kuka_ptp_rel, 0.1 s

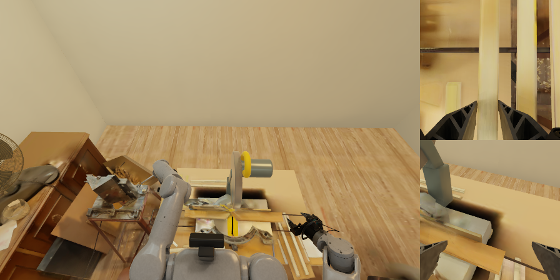R joints 14 57 -8 -127 53 33 49, 249 -419 299, 76 25 -60, 33 -94 2, 78. L joints -9 -102 132 -64 17 -52 65, 421 258 91, -31 -16 -94, -3 99 -16, 19. Camera -80 -26 1239, 66 4 -75, 3 -100 -2

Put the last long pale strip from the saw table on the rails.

L: PTP_REL {A1 0.27, A2 0.09, A3 0.13, A4 0.27, A5 -0.12, A6 -0.04, A7 -0.02}
L: GRIP(0.0)
